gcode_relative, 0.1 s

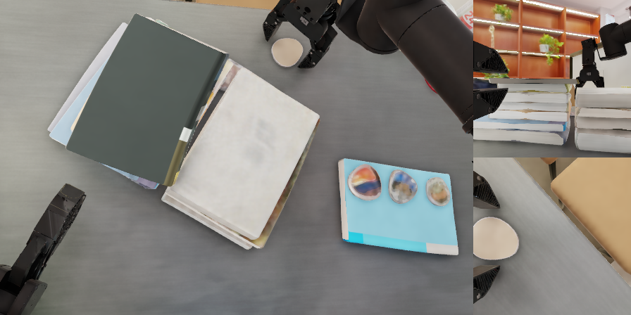R 551 -109 10, 3 -3 -100, -66 -75 0, 73. L 257 258 113, 88 -47 0, 0 0 -100, 21. Camera 144 196 733, 26 -25 -94, -6 -97 24

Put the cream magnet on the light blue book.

T1 G91 G1 X0.1 Y-0.4 Z-1.1 A0.0 B0.0 C0.0 S73.8
T2 G91 G1 X0.0 Y0.0 Z0.0 A0.0 B0.0 C0.0 S21.6
